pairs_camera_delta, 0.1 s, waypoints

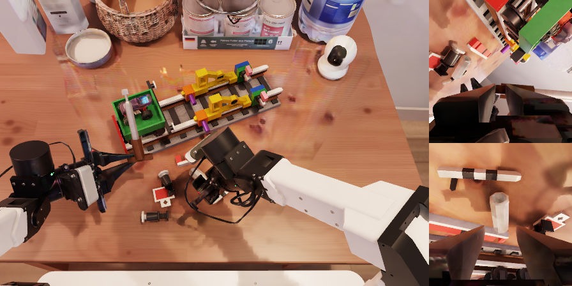R -12 79 777, -37 12 92, -70 62 -36, 36. L -178 35 726, 80 -29 53, -13 -94 -32, 13. Camera 784, 3 -44 -90

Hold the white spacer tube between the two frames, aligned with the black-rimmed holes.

R: position x=-11 y=-1 z=+14 rotation rx=+3.0 ry=-1.5 rz=-1.4 grip=+1 | L: position x=-25 y=+7 z=-2 rotation rx=-12.2 ry=+0.3 rz=-9.1 grip=-13
